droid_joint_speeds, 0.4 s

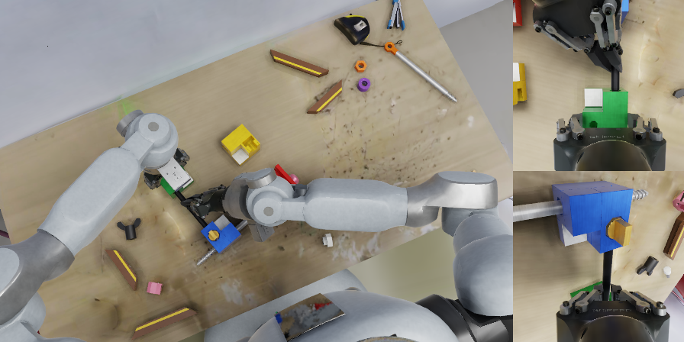R joints -46 66 -39 95 -96 22 -34, 387 111 46, 37 57 -74, -26 82 50, 12. L joints 6 -58 64 -80 30 -15 68, 463 118 41, 1 1 -100, -28 96 1, 66. Camera 145 41 1239, 20 -9 -98, -42 -91 0

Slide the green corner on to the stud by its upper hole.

[0.00, 0.00, 0.00, 0.00, 0.00, 0.00, 0.00, 1.00, -0.04, 0.01, 0.08, -0.07, -0.03, 0.07, -0.03, 0.75]
